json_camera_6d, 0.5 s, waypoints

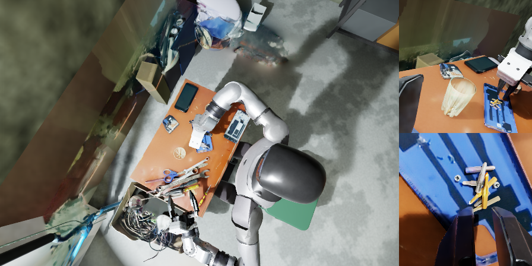R 6 -4 914, 1 21 98, -94 -33 8, 11. L -70 228 710, -25 -95 21, 91 -30 -29, 77. Camera 933, 0 -21 -98
{"right": {"position": [0.006, -0.004, 0.914], "rotation": [-0.338, 0.922, -0.189, -0.941, -0.329, 0.081], "gripper": 0.011}, "left": {"position": [-0.070, 0.228, 0.710], "rotation": [-0.333, -0.116, -0.936, 0.909, -0.302, -0.286], "gripper": 0.077}}

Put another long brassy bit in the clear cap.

{"right": {"position": [0.003, -0.001, 0.936], "rotation": [-0.346, 0.920, -0.184, -0.938, -0.338, 0.072], "gripper": 0.012}, "left": {"position": [-0.070, 0.228, 0.710], "rotation": [-0.333, -0.116, -0.936, 0.910, -0.301, -0.287], "gripper": 0.078}}
